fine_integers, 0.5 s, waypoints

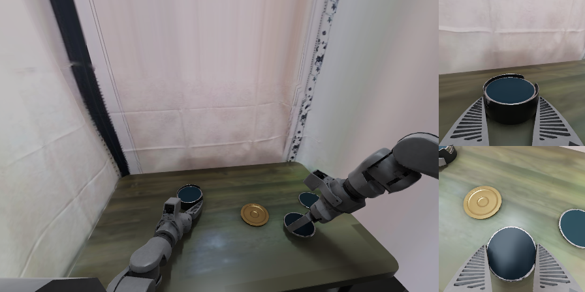R 188 -268 48, 33 24 -91, 55 -84 -2, 96. L 312 149 19, 94 -14 -31, -15 -99 1, 103. Base. Camera -240 26 582, 88 -1 -47, -1 -100 0
18773,-26813,4805,-28243,-8299,-5868,9649,31229,14857,1945,24670,-1793,17840,10348,0,0,0

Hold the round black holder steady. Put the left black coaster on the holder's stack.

24976,-9445,5518,-29065,-6827,-5898,8444,31227,14859,1945,24670,-1799,17822,8876,-1,-2,1
